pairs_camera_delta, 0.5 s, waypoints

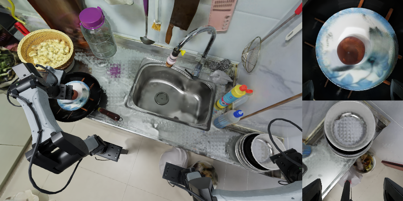R 437 215 453, 42 17 89, 41 84 -35, 68. L -433 -43 686, -15 -2 99, 99 9 15, 85. Camera 819, 0 -36 -93

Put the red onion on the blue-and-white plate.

R: position x=+0 y=+0 z=+0 rotation rx=+0.1 ry=+0.1 rz=+0.0 grip=+1 | L: position x=+0 y=-10 z=-21 rotation rx=+2.8 ry=-2.0 rz=+1.3 grip=+1
